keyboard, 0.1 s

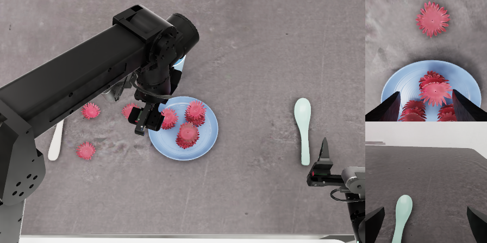R 321 617 240, 7 22 97, 100 -5 -6, 88. L -31 659 324, 3 100 -1, 33 0 95, 54. Camera 730, 2 91 42, 100 -2 0

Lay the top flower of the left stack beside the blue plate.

L> d3 f1 w1
